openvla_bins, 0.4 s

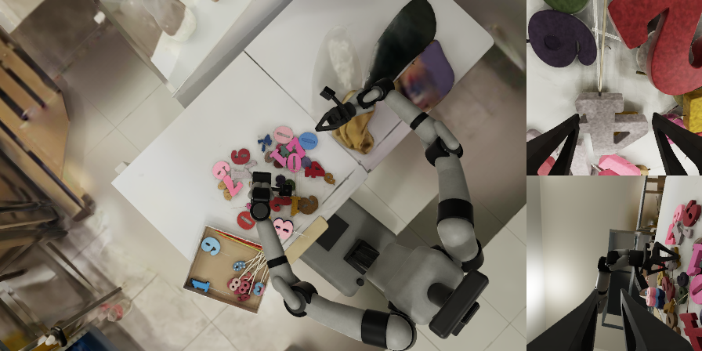R 192 -163 1207, -83 51 -23, -20 11 97, 24. L -10 53 1344, -3 8 100, -7 99 -8, 75. Camera 1366, 0 -6 -100

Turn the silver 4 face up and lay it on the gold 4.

128 128 128 128 128 128 69 131 130 107 127 128 129 215
